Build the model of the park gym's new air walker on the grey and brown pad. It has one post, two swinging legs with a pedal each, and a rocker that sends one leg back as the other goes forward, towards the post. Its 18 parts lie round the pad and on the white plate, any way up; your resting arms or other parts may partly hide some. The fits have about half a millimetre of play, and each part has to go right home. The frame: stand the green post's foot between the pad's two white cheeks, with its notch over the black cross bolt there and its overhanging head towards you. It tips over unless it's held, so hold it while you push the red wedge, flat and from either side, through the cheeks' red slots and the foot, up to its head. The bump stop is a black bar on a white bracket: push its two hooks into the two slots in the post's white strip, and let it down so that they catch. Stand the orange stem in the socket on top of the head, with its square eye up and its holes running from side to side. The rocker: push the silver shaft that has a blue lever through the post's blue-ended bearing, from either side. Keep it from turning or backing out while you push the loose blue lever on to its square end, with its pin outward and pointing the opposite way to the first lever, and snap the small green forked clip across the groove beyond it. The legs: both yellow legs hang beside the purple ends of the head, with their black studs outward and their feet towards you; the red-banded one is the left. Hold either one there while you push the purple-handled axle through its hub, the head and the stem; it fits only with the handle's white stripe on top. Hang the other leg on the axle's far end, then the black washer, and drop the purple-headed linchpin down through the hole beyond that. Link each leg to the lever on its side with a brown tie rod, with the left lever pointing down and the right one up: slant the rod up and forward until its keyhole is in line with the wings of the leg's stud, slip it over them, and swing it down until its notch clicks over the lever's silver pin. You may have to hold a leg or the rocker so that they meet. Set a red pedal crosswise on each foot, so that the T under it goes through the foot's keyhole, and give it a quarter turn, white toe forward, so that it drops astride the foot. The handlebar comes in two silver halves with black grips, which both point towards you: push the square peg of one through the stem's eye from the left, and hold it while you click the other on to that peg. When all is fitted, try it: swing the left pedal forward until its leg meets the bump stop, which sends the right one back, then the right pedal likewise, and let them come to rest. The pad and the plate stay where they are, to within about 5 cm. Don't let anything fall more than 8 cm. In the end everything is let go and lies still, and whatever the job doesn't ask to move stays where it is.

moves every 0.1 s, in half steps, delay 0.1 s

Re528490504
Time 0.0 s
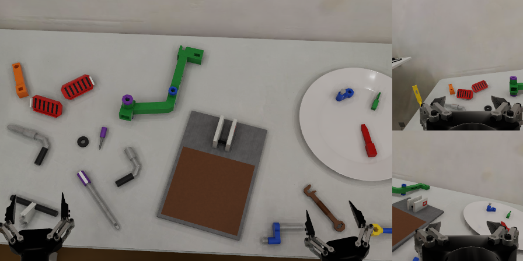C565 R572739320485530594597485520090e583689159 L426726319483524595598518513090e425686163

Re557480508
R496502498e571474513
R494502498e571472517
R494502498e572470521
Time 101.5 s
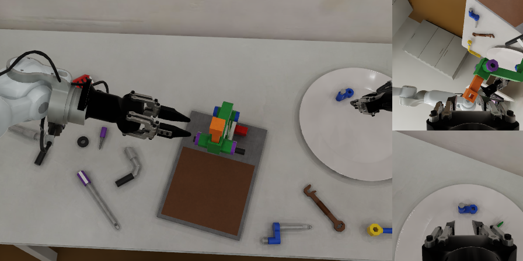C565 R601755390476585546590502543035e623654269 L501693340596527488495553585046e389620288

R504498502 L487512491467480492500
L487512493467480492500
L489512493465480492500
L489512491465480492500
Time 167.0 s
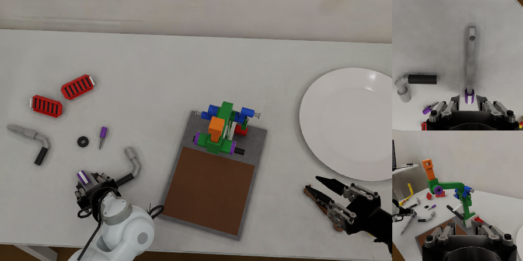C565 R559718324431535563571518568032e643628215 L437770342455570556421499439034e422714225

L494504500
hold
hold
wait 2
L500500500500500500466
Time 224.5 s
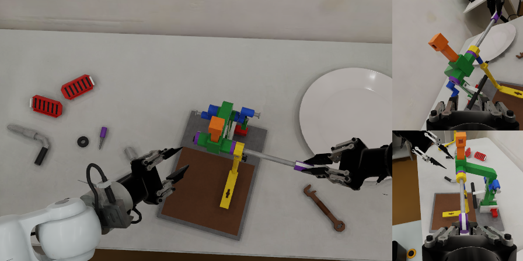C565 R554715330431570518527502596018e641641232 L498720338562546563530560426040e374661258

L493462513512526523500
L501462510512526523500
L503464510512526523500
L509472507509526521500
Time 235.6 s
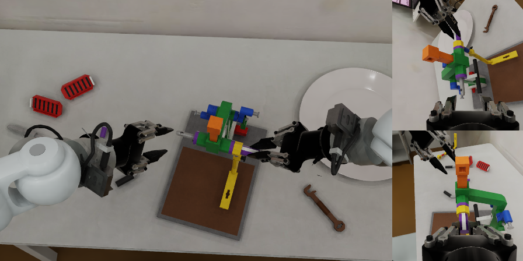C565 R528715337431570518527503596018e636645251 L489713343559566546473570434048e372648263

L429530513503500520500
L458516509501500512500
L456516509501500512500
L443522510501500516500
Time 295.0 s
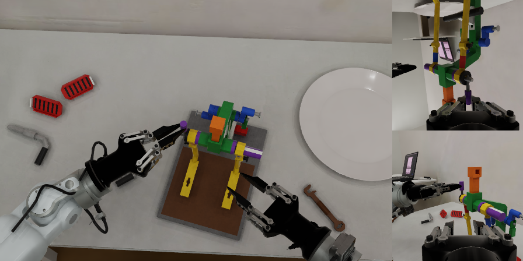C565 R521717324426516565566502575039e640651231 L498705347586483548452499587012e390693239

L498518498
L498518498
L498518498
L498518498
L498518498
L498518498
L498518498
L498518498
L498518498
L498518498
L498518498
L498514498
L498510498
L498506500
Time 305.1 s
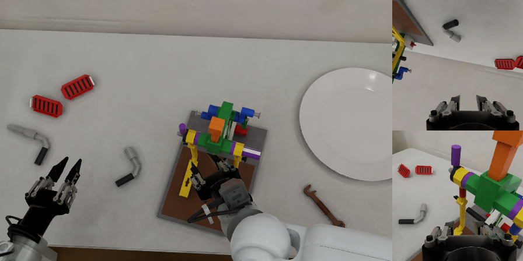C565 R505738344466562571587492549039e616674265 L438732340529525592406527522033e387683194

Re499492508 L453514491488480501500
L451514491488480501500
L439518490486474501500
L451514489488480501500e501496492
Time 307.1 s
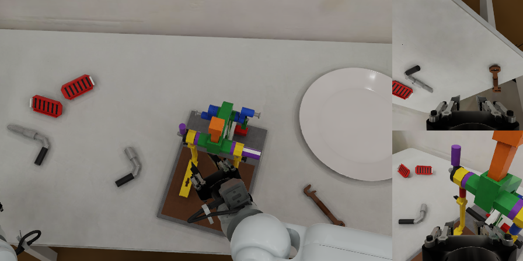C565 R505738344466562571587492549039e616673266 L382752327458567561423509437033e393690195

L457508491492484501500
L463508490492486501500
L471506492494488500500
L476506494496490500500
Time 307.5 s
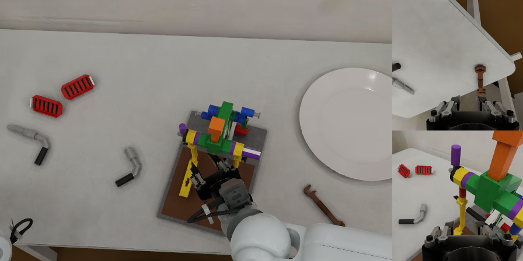C565 R505738344466562571587492549039e616673266 L374754324452571552430504429033e395693198

L486504497e496500506
L488502499498496500500e496498506
L486500497498496500500
L484502495498494500500
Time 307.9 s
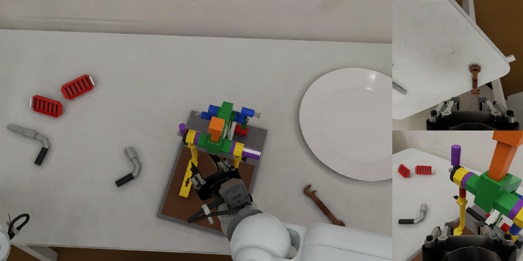C565 R505738344466562571587492549039e616673266 L371755324450572548433502426033e394693200

L482502495496494500500
L484504497496494500500
L488500499
L496500498
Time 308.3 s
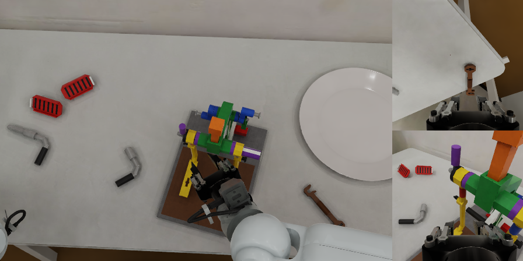C565 R505738344466562571587492549039e616673266 L368756323447573544435500424033e394694202

hold
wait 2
L492516503
L484530507
L479544509500500502495
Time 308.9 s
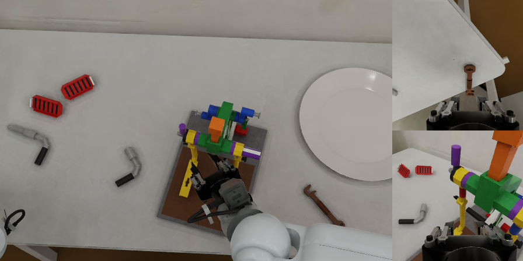C565 R505738344466562571587492549039e616673266 L368758323448573544435500424033e395695202

L479544509500500502495
L480542507
L483530509
L485524509
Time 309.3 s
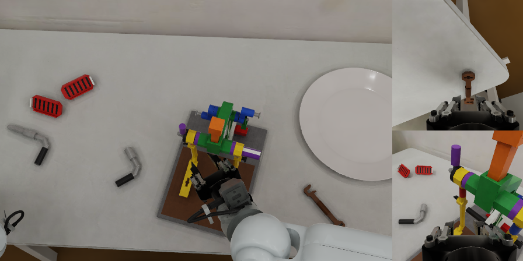C565 R505738344466562571587492549039e616673266 L364765325447572544435499424029e395696204

L487518509
L488514507
L494508504
L494506504
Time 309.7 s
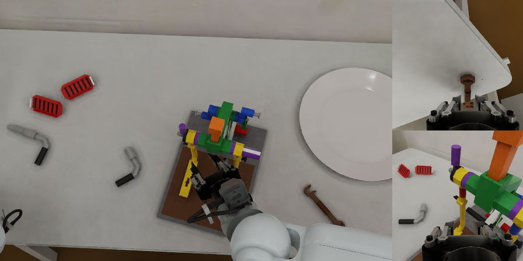C565 R505738344466562571587492549039e616673266 L362769326447573544436499424029e395696206

L493508509
L491510509
L491510509
L494506504
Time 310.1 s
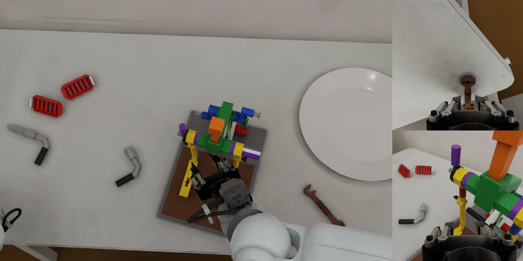C565 R505738344466562571587492549039e616673266 L360771327447573544436499424029e395697208

L496502502
hold
hold
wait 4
L500498502502498502471
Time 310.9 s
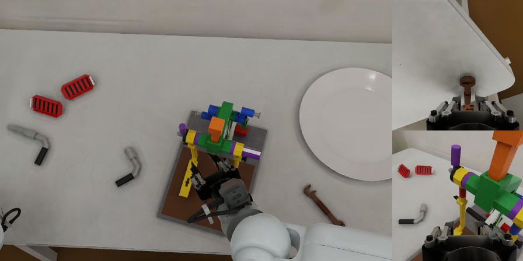C565 R505738344466562571587492549039e616673266 L360771328447572544435499424029e395697208

L500498502502498502471
L502502500500500500482
L502502498498500500489
L502502498500500500489
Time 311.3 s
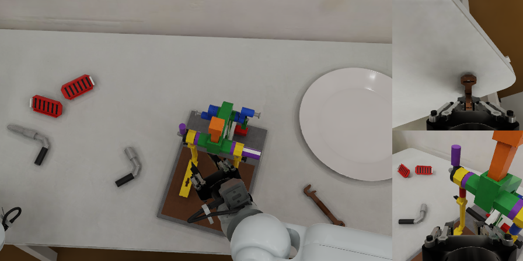C565 R505738344466562571587492549039e616673266 L359771328446572544436499423012e396697208

L502502498500500500489
L502490498
L502478498
L498458502
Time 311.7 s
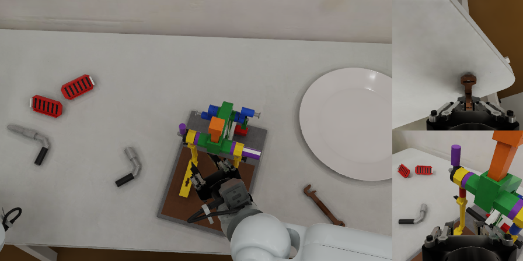C565 R505738344466562571587492549039e616673266 L360770327446572544436499423012e396697208

L496444504
L496448506
L498458504
L498474504
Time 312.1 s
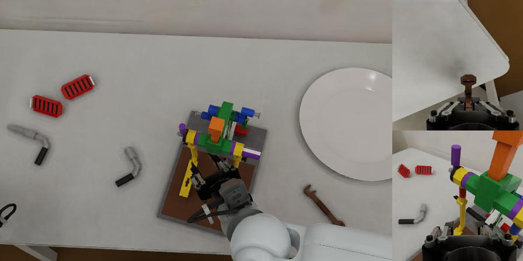C565 R505738344466562571587492549039e616673266 L360762327446572544436499423012e394695207

L498486504
L498494502
L498494502
L498494502
L498496502
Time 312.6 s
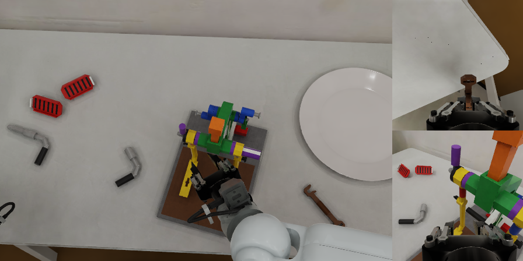C565 R505738344466562571587492549039e616673266 L360760328446572544436499423012e394695206

L498496500
hold
hold
hold
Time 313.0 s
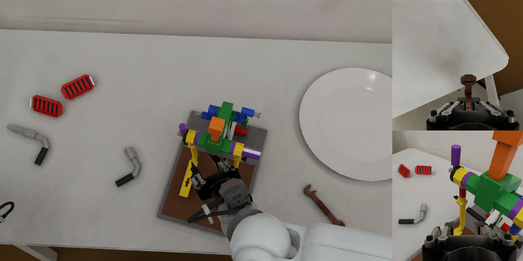C565 R505738344466562571587492549039e616673266 L360760328446572544436499423012e393695206

hold
R495512512500500500492
R489522521500500500492
R489520519500500498494
R489516515500500500494
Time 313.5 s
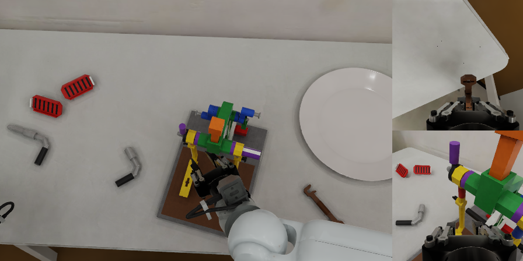C565 R504740346466562571587491549033e614674267 L360760328446572544436499423012e393695206

R489516515500500500495
R493516513
R492512507
R494510506
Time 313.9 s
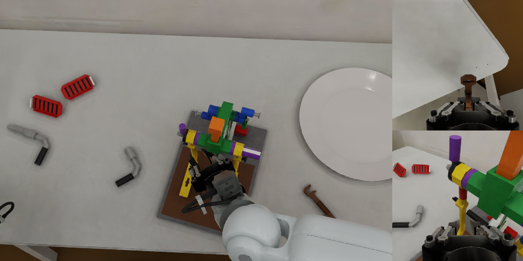C565 R502743349467562571587491548028e612675269 L360760328446572544436499423012e393695206

R493510509
R493512509
R493510509
R496508504
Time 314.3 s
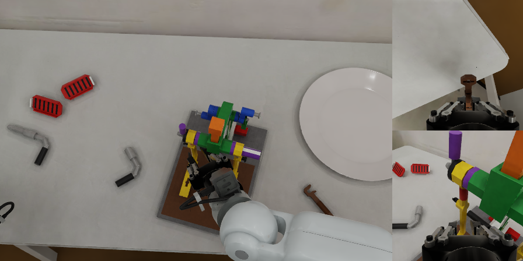C565 R501745351467562571587491548028e610676270 L360760328446572544436499423012e393695206

R498504500
R498502498500500500472
R498502498500500500472
R498502498500500500482
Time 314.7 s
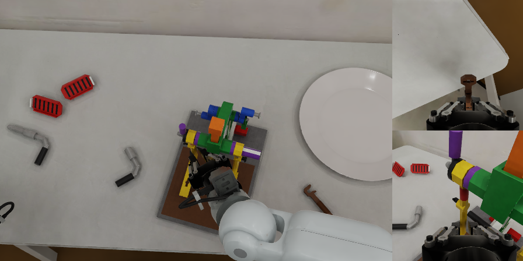C565 R501745352467562571587491548015e610676270 L360760328446572544436499423012e393695206

R500500498500500500489
R500500498500500500489
R500500500500500500489
R500500500
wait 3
R500502494496500500490
R499502490490500503490
R499500488488502503490
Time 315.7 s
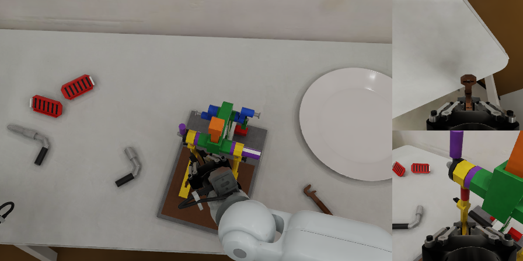C565 R501745351466563570587493548012e610676270 L360760328446572544436499423012e393695206

R499500488488502503490
R497500488488502503490
R497500488488500503490
R497500488488500503490
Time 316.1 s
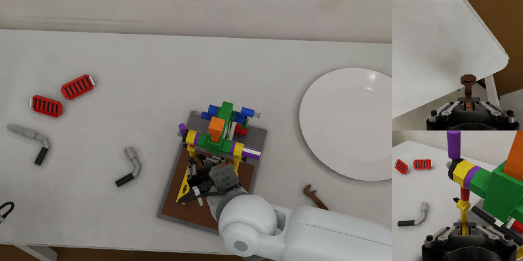C565 R500746348466568565588499548012e610676270 L360760328446572544436499423012e393695206

R497500486486500505490
R497498486486500505490e507480510
R499498488488500503490e505476514
R499498490490498503490
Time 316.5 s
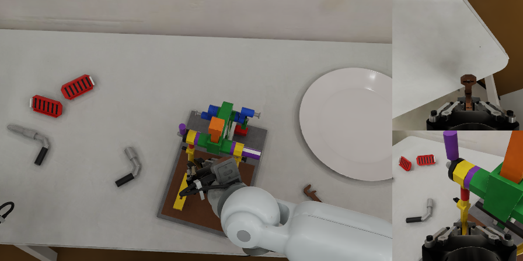C565 R499746345464573558588506547012e611674271 L360760328446572544436499423012e393695206

R499498488488498503490
R500498494492500501490
hold
hold
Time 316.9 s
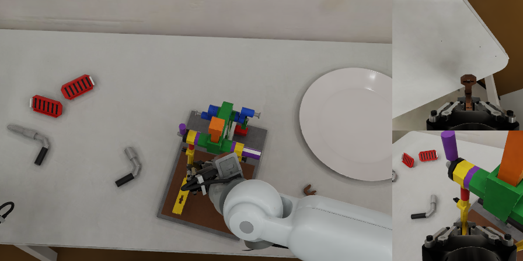C565 R499746343462576554588510547012e611672272 L360760328446572544436499423012e393695206

hold
hold
L516500507504504494490
L533498514507510489490
L551494521511516483490
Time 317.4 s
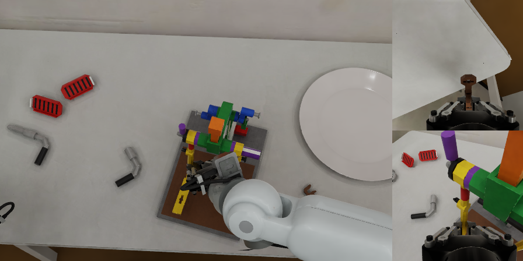C565 R499746344463576553588510547012e611672272 L362760329449572547434502425012e393694205

L564492524513520481490
L545494517509514487490
L547496515509514487490
L562492522511516481490
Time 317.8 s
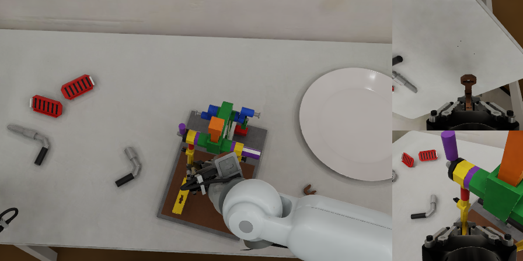C565 R499746344463576553588510547012e611672272 L372759333463573557427515433012e392692202

L553492519509514483490
L553490521511516485490e486484495
L564492522511518481490e484482495
L555494518509516483490
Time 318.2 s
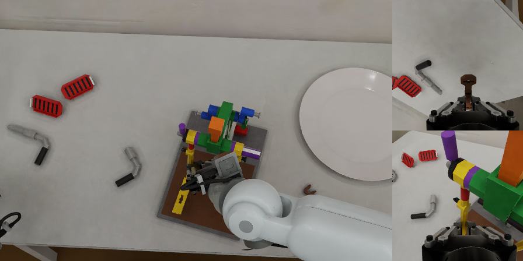C565 R499746344463576553588510547012e611672272 L384757338479572567423530444012e391690200

L557494518509516483490
L563492520511518481490
L555494516509514485490
L555494516507514484490
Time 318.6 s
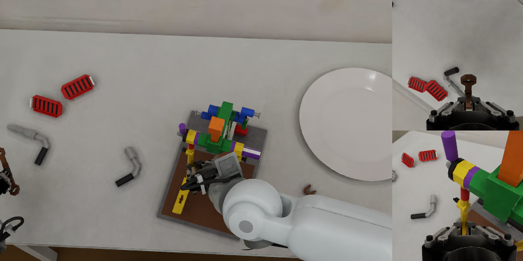C565 R499746344463576554588510547012e611672272 L396754342496568573421543456012e390689199

L565492520509518479490
L555492518509514483490
L553494517509514483490
L565490520511518479490e491496515
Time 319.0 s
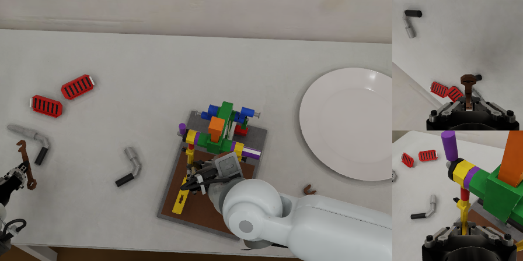C565 R499746344463576554588510547012e611672272 L408752346513562577423555468012e390689200

L555492516509514483490e489496515
L553490515509514485490
L565488516509518479490
L555490514507514484490
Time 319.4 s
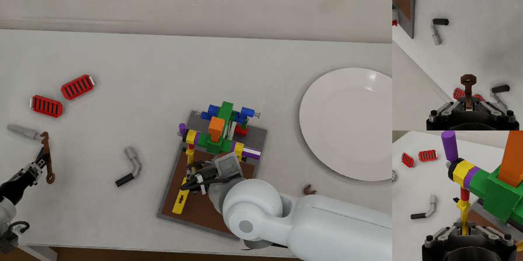C565 R499746344463576554588510547012e611672272 L421749349530554579429567481012e389689203

L553490515509514483490
L565486516511518479490
L553492513509514483490
L553488513509514483490
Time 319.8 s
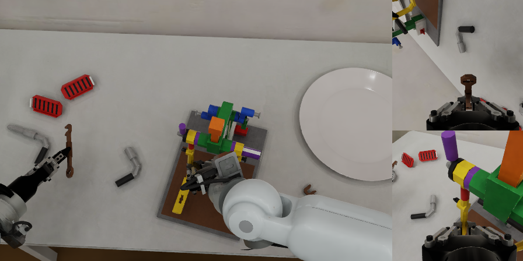C565 R499746344463576554588510547012e611672272 L433746352545543578436577494012e390691207

L565486512511516479490e502510530
L553488511509514483490e500508528
L553490509507514484490
L561482510511518479490
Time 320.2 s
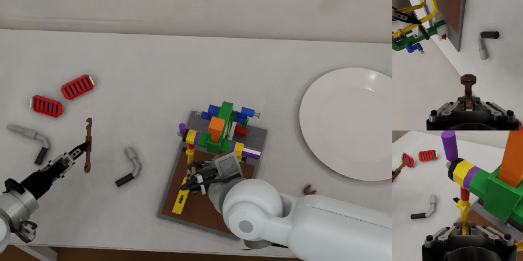C565 R499746344463576554588510547012e611672272 L444742354558531576447584506012e391694212

L553488509509514483490
L551490509507514484490
L565480508511518479490
L553486507509514483490
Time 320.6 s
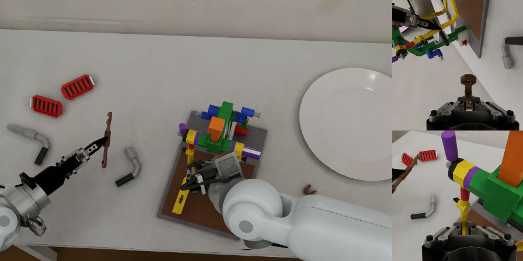C565 R499746344463576554588510547012e611672272 L456738356570517570460590518012e393697218

L550488505509512483490e512512535
L561480506511516479490e515514545
L554486504509514483490
L552486505509514483490
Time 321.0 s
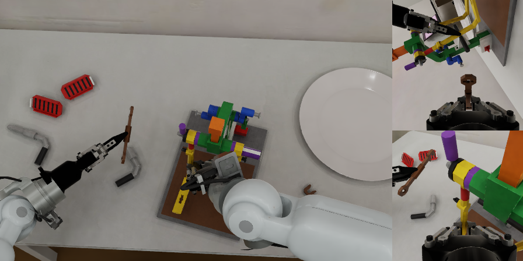C565 R499746344463576554588510547012e611672272 L467734356578502563474592529012e397700225

L560480504513516481490
L552484505509514483490
L552486505509514483490
L556482502511516481490
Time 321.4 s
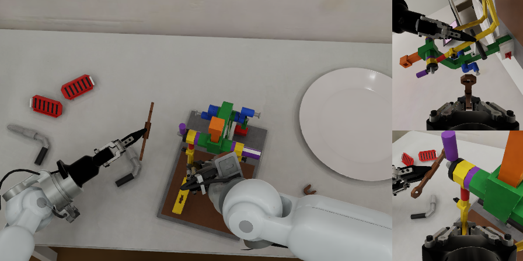C565 R499746344463576554588510547012e611672272 L478730357583487554489592538012e403704233

L554484502509514483490
L542490503507510487490
L536488502507510489490e519502541
L534490502507510491490e516500537
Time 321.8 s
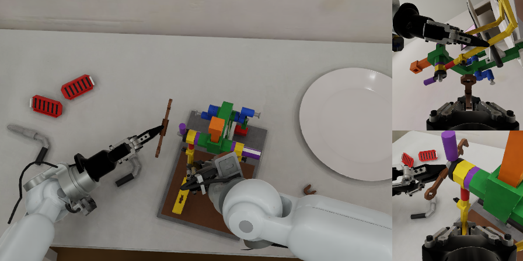C565 R499746344463576554588510547012e611672272 L488726357586474545503589545013e409706241

L524492502506508494490
L522494503504506494490
L514498501
L512498501502502496490
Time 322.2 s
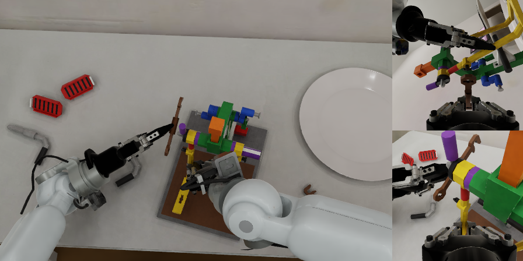C565 R499746344463576554588510547012e611672272 L492724357586469539510587548013e412707246

L512496499504502496490
L518494499504504496490
L516494499502504496490
L514496501502504496490
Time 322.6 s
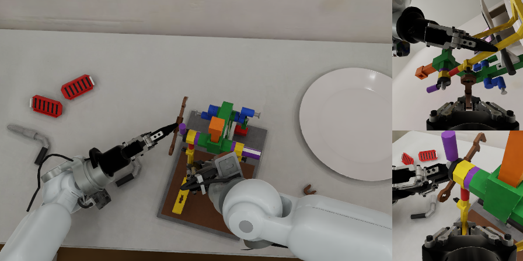C565 R499746344463576554588510547012e611672272 L495723357586466537513586550013e414707248

L510498499
L506500502
hold
hold
